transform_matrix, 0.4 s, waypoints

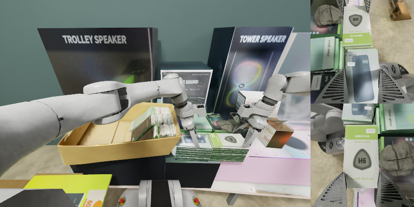R 270 -447 789, 1 21 -98, 100 -4 0, 93. L 269 -203 790, -5 -40 -91, -99 12 0, 94. Base. Camera -238 24 1312, 87 0 -50, 0 -100 0
right matrix: 0.042 0.999 0.012 0.270 0.977 -0.043 0.211 -0.447 0.211 0.003 -0.977 0.789; gripper: 0.093
left matrix: -0.111 -0.993 -0.049 0.269 -0.906 0.121 -0.405 -0.203 0.408 0.000 -0.913 0.790; gripper: 0.094
base: 0.000 0.000 0.000

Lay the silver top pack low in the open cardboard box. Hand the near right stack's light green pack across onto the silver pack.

right matrix: 0.043 0.999 0.013 0.270 0.976 -0.045 0.212 -0.447 0.212 0.003 -0.977 0.789; gripper: 0.087
left matrix: -0.119 -0.992 -0.049 0.268 -0.906 0.129 -0.403 -0.204 0.406 -0.003 -0.914 0.795; gripper: 0.088
